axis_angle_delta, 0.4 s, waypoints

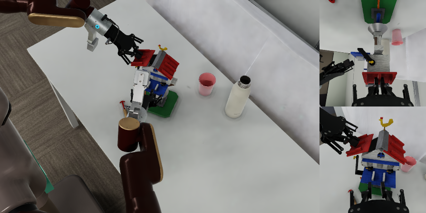R 491 -5 224, 66 58 -48, 66 -75 0, 22. L 539 109 273, 40 -71 -57, 86 51 -2, 5. Camera 154 -519 1218, 30 39 -87, 80 -60 0

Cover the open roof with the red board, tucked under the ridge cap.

right position: 0.0 0.0 0.0; rotation: -0.13 0.92 0.36 0.1; gripper: 2.3
left position: 0.6 -0.6 0.3; rotation: -0.07 -0.68 -0.73 0.6; gripper: 0.0
